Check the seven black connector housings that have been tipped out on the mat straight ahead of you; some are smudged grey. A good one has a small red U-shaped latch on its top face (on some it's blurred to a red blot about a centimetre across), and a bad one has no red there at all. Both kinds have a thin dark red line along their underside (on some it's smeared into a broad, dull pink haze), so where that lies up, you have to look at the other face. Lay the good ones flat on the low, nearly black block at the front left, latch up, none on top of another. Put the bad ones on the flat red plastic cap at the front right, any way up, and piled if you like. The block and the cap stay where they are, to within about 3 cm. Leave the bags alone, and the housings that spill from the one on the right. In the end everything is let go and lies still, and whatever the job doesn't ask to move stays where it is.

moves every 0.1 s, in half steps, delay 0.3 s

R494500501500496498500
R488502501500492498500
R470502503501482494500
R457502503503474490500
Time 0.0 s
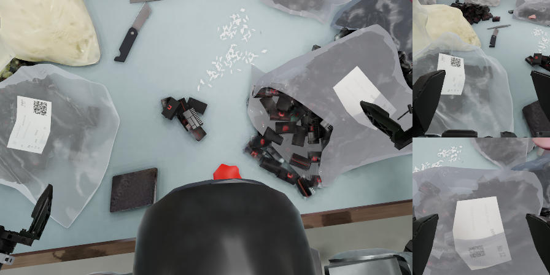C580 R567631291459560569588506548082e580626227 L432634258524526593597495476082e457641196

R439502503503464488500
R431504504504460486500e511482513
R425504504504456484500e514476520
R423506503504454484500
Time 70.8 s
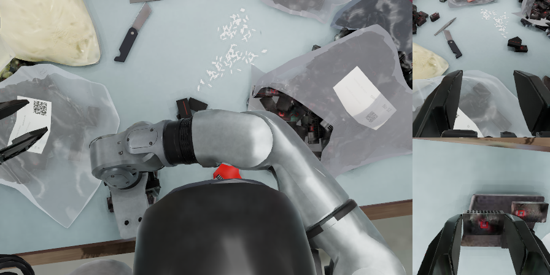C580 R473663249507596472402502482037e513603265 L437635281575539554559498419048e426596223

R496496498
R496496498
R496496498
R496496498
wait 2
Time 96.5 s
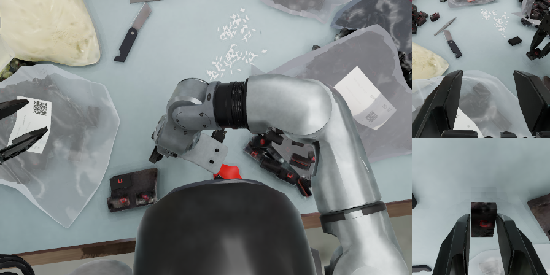C580 R484666274486599506457500410022e527599273 L437635281575539554559498419048e426596223

R474490465500456502490
R482492478500470502490
R484492480502474502490
R484492482500476502490
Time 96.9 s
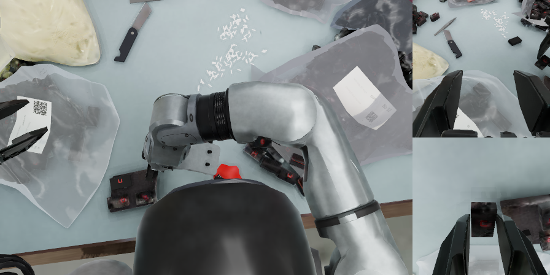C580 R480664267484599502486499401022e522597271 L437635281575539554559498419048e426596223

R480492478500474502490
R487494487500482500490
R489494491502486500490
R489494491502486502490
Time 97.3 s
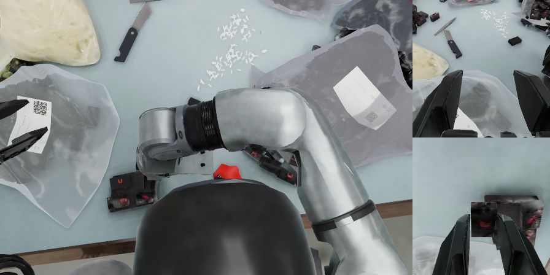C580 R477664263484599499502499400022e519596270 L437635281575539554559498419048e426596223

R487496488502484502490
R489496489500484502490
R489496489500486502490
R493496493500488502490
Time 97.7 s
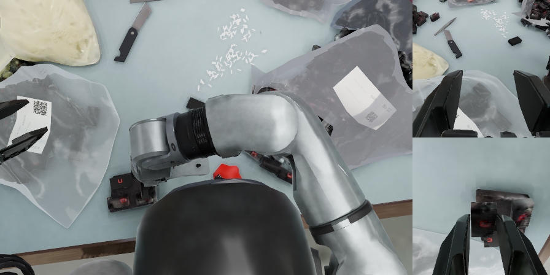C580 R476663261484599498510500401022e517595269 L437635281575539554559498419048e426596223

R494496495500492502490
R496498500
R496498500
R496498502
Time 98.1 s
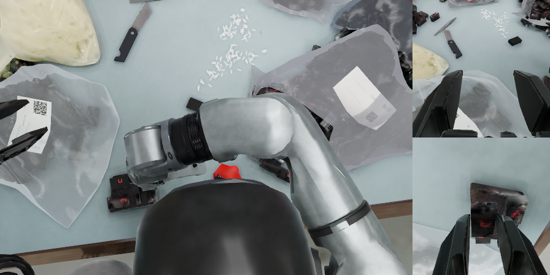C580 R475663260484599496517499401022e516595268 L437635281575539554559498419048e426596223

hold
hold
hold
R498502500
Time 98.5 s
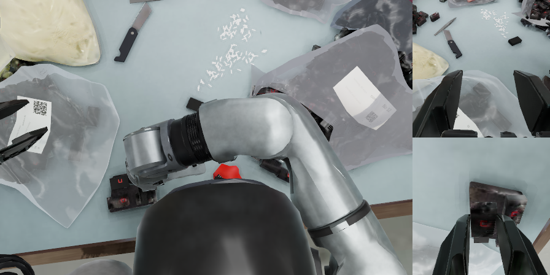C580 R475663260484599496518499402022e516595268 L437635281575539554559498419048e426596223

R498504500
R498512498500498498490
R500518498
R502524500
R502524502
R500522502
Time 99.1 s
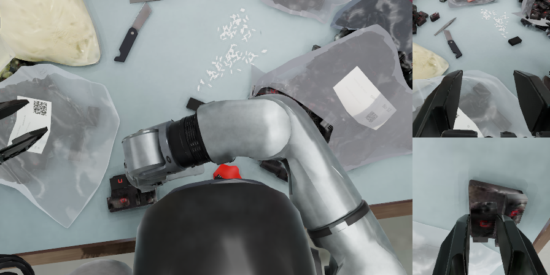C580 R474664259484599496520499402022e516595268 L437635281575539554559498419048e426596223

R500518502
R502514502
R502510502
R502506500
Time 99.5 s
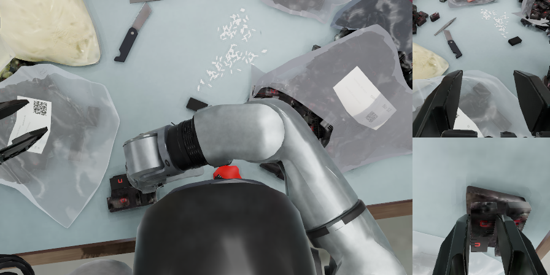C580 R474668259484599496520499402022e515597267 L437635281575539554559498419048e426596223

R502504500
R502504500500500500514
R502502500500500500509
R502502500500500498506
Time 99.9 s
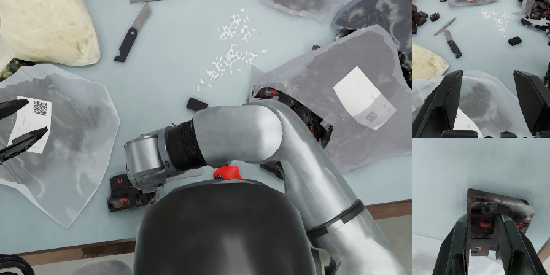C580 R474668259484599496520499402022e515598267 L437635281575539554559498419048e426596223

hold
hold
hold
R502496500
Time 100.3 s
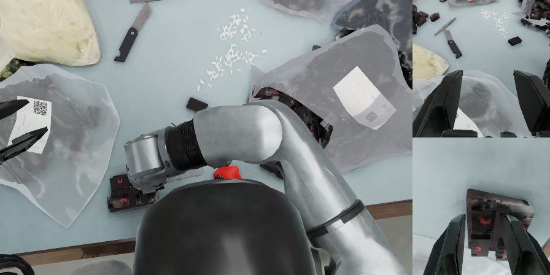C580 R474669259485599496520499402031e515598267 L437635281575539554559498419048e426596223

R502494500
R502482500
R500472498
R502462500498504502500
R504460500498508502500
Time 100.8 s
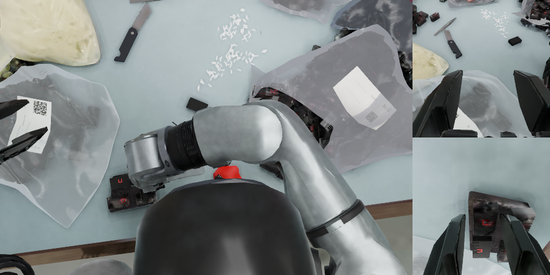C580 R475668260485599497519500402031e515597267 L437635281575539554559498419048e426596223

R507468505496520500500
R509476509496528500500
R512486515494538497500
R514492522494544497500
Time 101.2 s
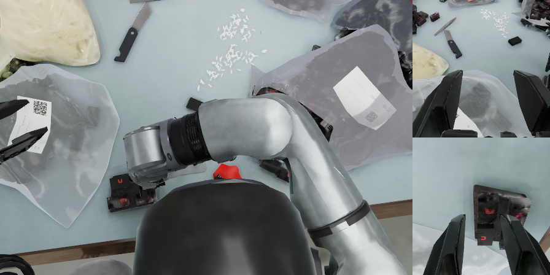C580 R475663261485599498516500401031e516594268 L437635281575539554559498419048e426596223

R514496522494546497504
R514496522494548499500
R514498522494548499505
R515500524494548497500
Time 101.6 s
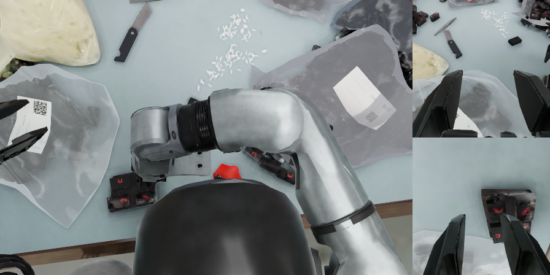C580 R478661264487599500491498400032e519594270 L437635281575539554559498419048e426596223

R515500524494548497500
R513498524494550497500
R513498524494550497500
R513498524494548497500
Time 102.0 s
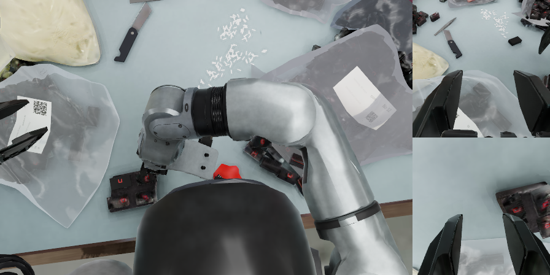C580 R481661269488599501463497407037e523595272 L437635281575539554559498419048e426596223

R515500524496548500505
R515500524496550500505
R513500524496550498505
R512498519494548497500
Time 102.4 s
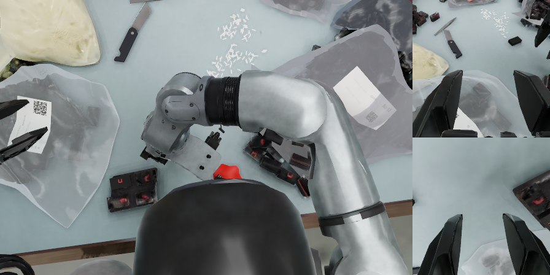C580 R484661273490599503438496421038e526596273 L437635281575539554559498419048e426596223

R514498522494548497500
R515498526494550499500e522516504
R513498524494548499500e520516504
R509494525496548500500
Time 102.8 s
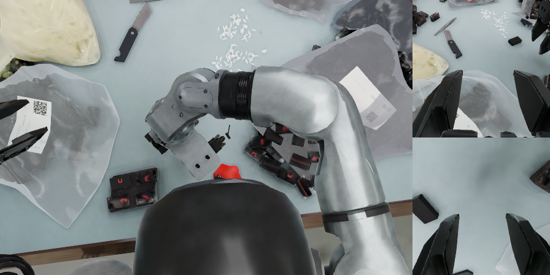C580 R486661277493600503421496439043e529597274 L437635281575539554559498419048e426596223

R507492527496548500505
R511494527496548500505
R511496525496550500505
R511494525496550500500
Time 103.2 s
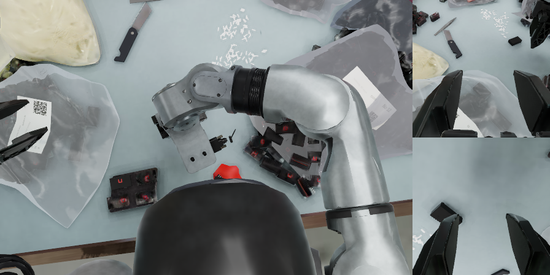C580 R489661281497600503406498467045e533599274 L437635281575539554559498419048e426596223

R509494525496548500500
R511494527496548500500
R511496527496550500500
R513496528496550502500
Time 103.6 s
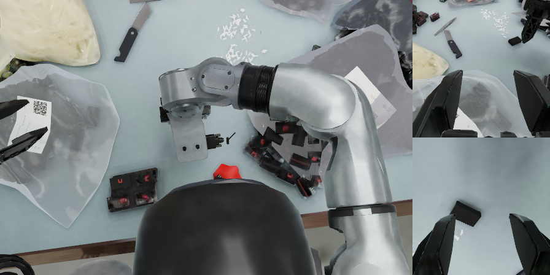C580 R492661286499600502400499495050e535600275 L437635281575539554559498419048e426596223

R511500525496546502505
R509502523496540500505
R504502515498528500500
R499504508498518502500
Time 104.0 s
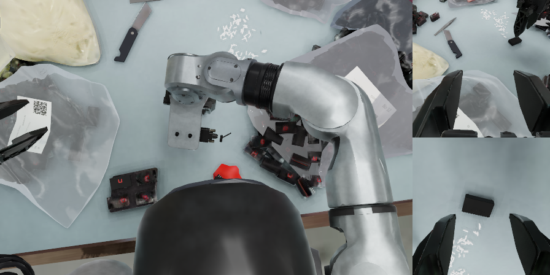C580 R494662290501600501402501520050e536601275 L437635281575539554559498419048e426596223

R498508504500512502500
R497510506500510502500
R497508506500508502500
R498510504
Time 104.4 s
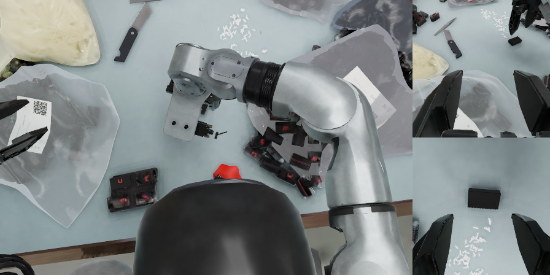C580 R496664293502600499407502536054e536603275 L437635281575539554559498419048e426596223

R498510502
R496508502e492494499
R496502502e492492499
hold
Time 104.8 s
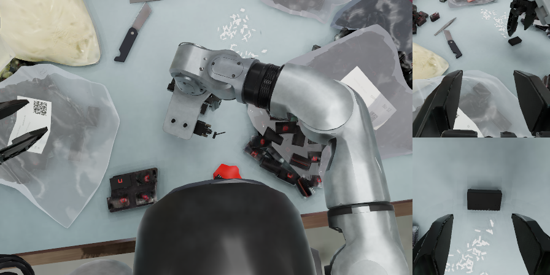C580 R496666293501600498408502539054e535604274 L437635281575539554559498419048e426596223

R496498498
R496498500
R496496500
R496496500
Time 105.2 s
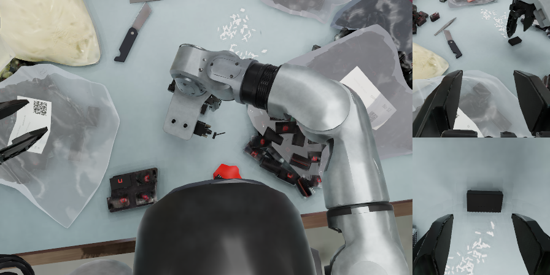C580 R496666293502600499408502540054e535603274 L437635281575539554559498419048e426596223

R496498500
hold
hold
hold
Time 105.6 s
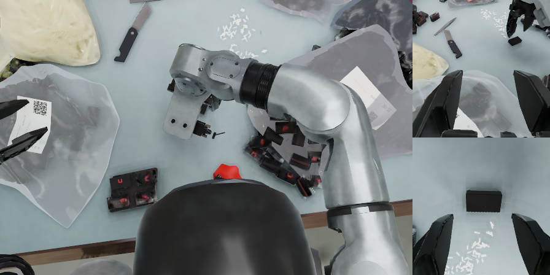C580 R496666293501600499408502540054e535603274 L437635281575539554559498419048e426596223

hold
R500502500
R500506500
R500512500
R502520500
R504526500500502498500
R506530501
R506528501
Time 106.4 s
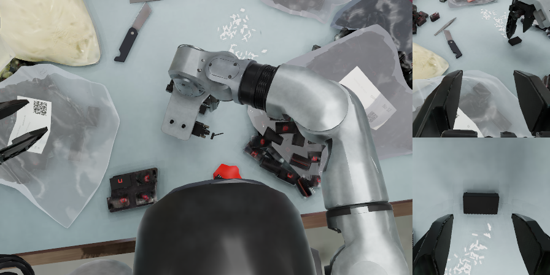C580 R495667293500600499408501540054e534604274 L437635281575539554559498419048e426596223

R506524503
R504518502
R506514503
R506510501
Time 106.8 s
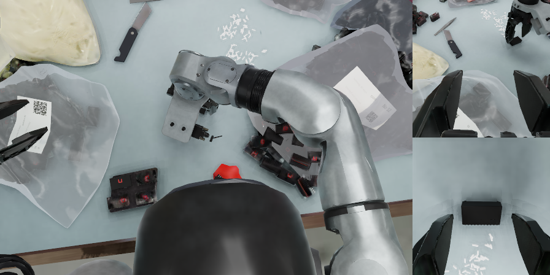C580 R495671293501600499409501540054e533606274 L437635281575539554559498419048e426596223

R506506501
R506504499
R504504498
R504504498500500498471
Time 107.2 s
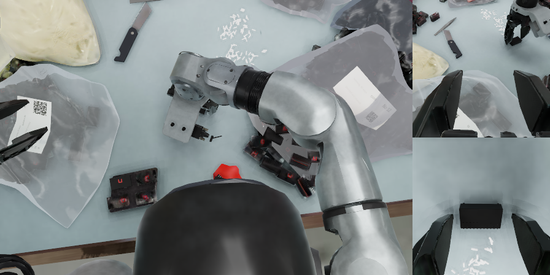C580 R495673293500600499409501541054e532607273 L437635281575539554559498419048e426596223

R504504500500500498471
R502502500500500500482
R502502500500500500488
R502500500500500500488
R502500500500500500488
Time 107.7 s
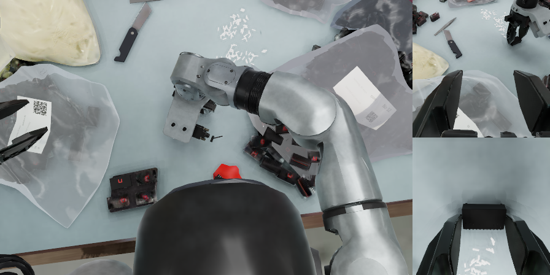C580 R495673293501600499409501541038e533607273 L437635281575539554559498419048e426596223

R502498500
R500494500
R500482498
R500472496
R509464477500504500490
R513462457498506502490
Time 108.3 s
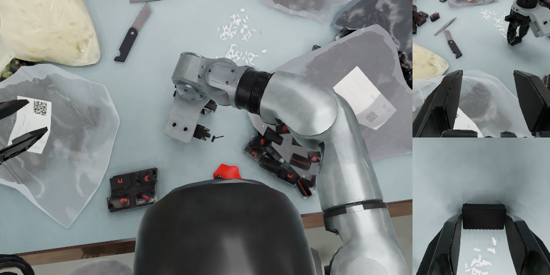C580 R496673293501600499408502540038e534606274 L437635281575539554559498419048e426596223

R523470436498508502490
R525476424498508502490
R522482428500508502490
R524486426500508502490
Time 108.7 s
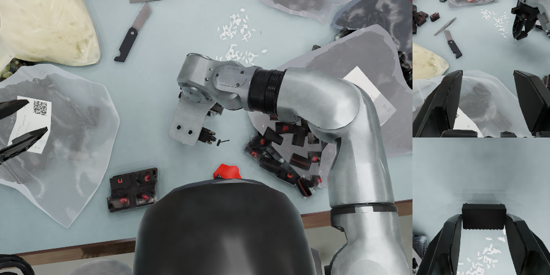C580 R499668290502600500410502543038e539603275 L437635281575539554559498419048e426596223

R526488427500510504490
R528490429498510502490
R518492448498506502490
R515492457500504502490
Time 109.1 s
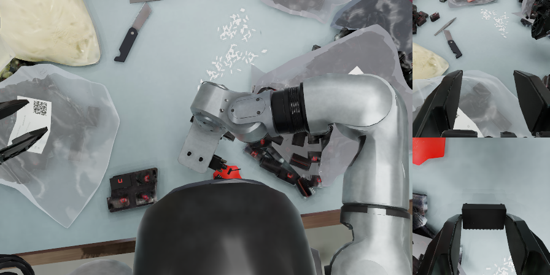C580 R505665277502600499413502549038e546601275 L437635281575539554559498419048e426596223

R514494463500504502490
R514496463
R512496467498504502490
R511498473
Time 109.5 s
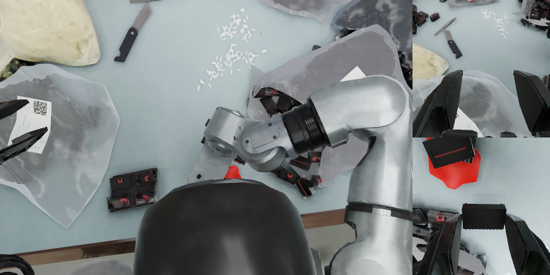C580 R508664269502600499414502552038e549601274 L437635281575539554559498419048e426596223

R509498477
R504498486500502500490
R504498486
R506498485e502514498
